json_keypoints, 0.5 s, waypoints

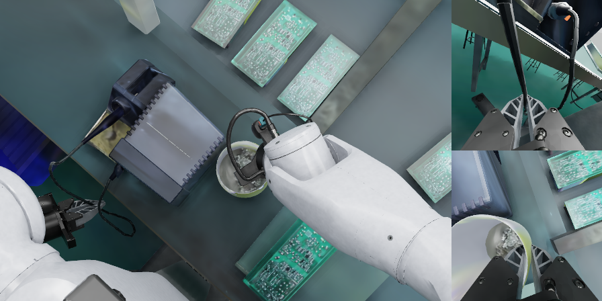R 327 43 80, 8 23 -97, 94 -34 0, 4. L 47 243 -84, 83 -37 -41, -15 -86 48, 5. Camera 167 -5 967, 14 12 -98, 66 -75 0
{"right": {"points": [317.4, 15.0, 196.0, 316.0, 47.2, 79.8, 338.2, 39.2, 79.7]}, "left": {"points": [-53.2, 286.9, -34.7, 45.2, 232.1, -77.9, 48.7, 253.3, -89.7]}}

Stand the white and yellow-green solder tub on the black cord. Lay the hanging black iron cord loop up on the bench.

{"right": {"points": [315.5, 8.1, 213.6, 317.4, 41.0, 97.7, 336.1, 34.1, 97.8]}, "left": {"points": [-55.7, 251.7, 8.1, 44.1, 193.7, -26.3, 44.5, 206.9, -41.4]}}
